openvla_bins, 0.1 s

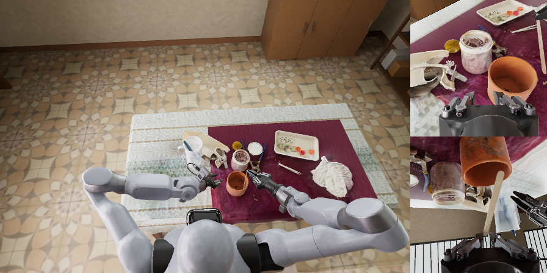R 210 172 1156, -62 -38 69, -77 46 -44, 9. L 75 217 1241, 52 0 85, 67 62 -41, 35. Camera 1281, 0 -55 -83

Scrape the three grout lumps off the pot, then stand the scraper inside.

118 127 134 132 128 122 0 114 131 122 132 135 127 102
